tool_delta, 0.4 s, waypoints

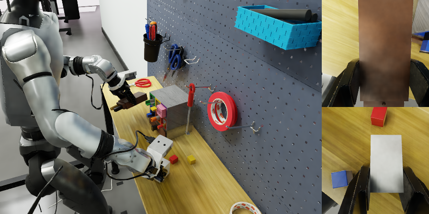R 2 578 531, 35 77 53, 81 4 -59, 27. L -118 516 829, 45 88 13, 67 -24 -70, 51. Camera 605, 0 55 84, 100 0 0

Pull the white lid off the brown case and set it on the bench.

R500510502496501499488 L500500500500500500488
